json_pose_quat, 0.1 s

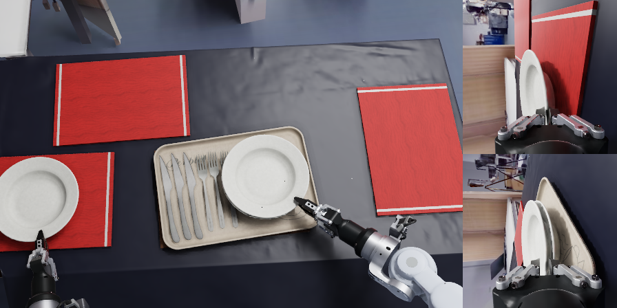R 407 -157 60, 68 66 -31, -22 -23 -95, 15. L 405 446 42, 92 16 -36, -35 -5 -93, 7. Camera 103 38 1225, 35 -4 -93, -12 -99 0
{"right": {"position": [0.407, -0.157, 0.060], "rotation": [0.538, -0.748, 0.312, -0.231], "gripper": 0.015}, "left": {"position": [0.405, 0.446, 0.042], "rotation": [0.437, -0.628, 0.533, -0.361], "gripper": 0.007}}

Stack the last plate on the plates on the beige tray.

{"right": {"position": [0.383, -0.190, 0.078], "rotation": [0.535, -0.745, 0.318, -0.238], "gripper": 0.017}, "left": {"position": [0.409, 0.418, 0.074], "rotation": [0.432, -0.606, 0.550, -0.379], "gripper": 0.000}}
